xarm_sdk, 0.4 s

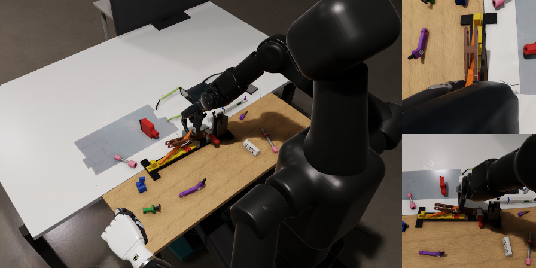R 477 66 82, -18 45 -87, 98 5 -18, 9, tips -30 92 168, -32 128 174, -33 99 117, -52 101 114, -69 103 109. L 277 398 163, 78 -39 -49, 62 45 64, 15, tips -7 92 172, -7 131 183, 6 98 122, 25 101 123, 44 103 122. Camera -267 552 1054, 55 -39 -74, -58 -81 0
right.set_servo_cartesian([476.8, 66.0, 81.6, -168.6, -26.9, 87.5])
right.set_gripper_position(76)
right.move_thumb(-30.4, 91.9, 167.9)
right.move_index(-31.8, 127.9, 174.5)
right.move_middle(-32.6, 98.6, 117.1)
right.move_ring(-51.5, 100.6, 113.6)
right.move_little(-69.4, 102.9, 108.6)
left.set_servo_cartesian([276.8, 398.0, 162.8, 127.4, 36.2, 88.1])
left.set_gripper_position(128)
left.move_thumb(-7.3, 92.0, 171.8)
left.move_index(-6.6, 131.1, 183.0)
left.move_middle(6.2, 98.1, 122.3)
left.move_ring(25.5, 100.5, 123.3)
left.move_little(43.9, 102.9, 122.1)

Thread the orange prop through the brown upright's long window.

right.set_servo_cartesian([476.7, 66.3, 81.6, -168.6, -26.9, 87.6])
right.set_gripper_position(0)
right.move_thumb(-30.4, 91.6, 168.0)
right.move_middle(-32.5, 98.6, 117.1)
left.set_servo_cartesian([289.6, 389.0, 150.9, 126.2, 29.0, 88.4])
left.set_gripper_position(0)
left.move_thumb(-7.1, 91.7, 171.9)
left.move_index(-6.6, 130.5, 182.8)
